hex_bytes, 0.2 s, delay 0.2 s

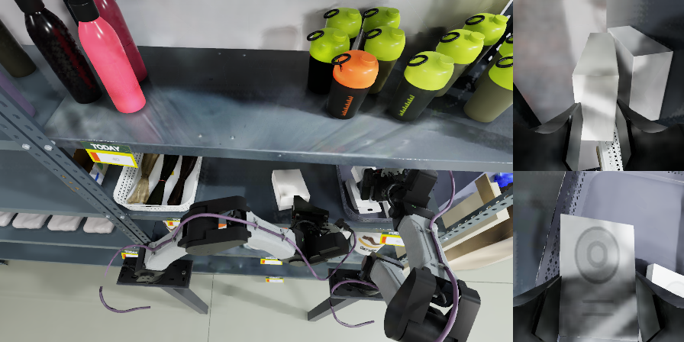R 362 716 442, -15 48 87, 99 0 16, 67. L 129 741 389, 11 17 98, -3 99 -17, 34. Camera 820, 0 83 56, 100 0 0

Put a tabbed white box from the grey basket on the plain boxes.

800800800800800800B1380084E8168137FD803FFF
